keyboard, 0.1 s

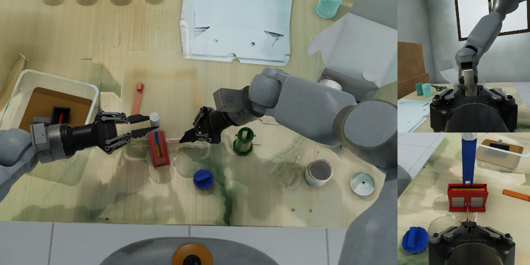R -40 1225 392, -65 74 -14, -21 1 98, 1. L -98 1052 378, 98 2 22, 21 9 -97, 21. Camera 1251, 0 95 32, 100 0 0

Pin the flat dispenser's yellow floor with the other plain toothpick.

R> x1 L> f3 x21
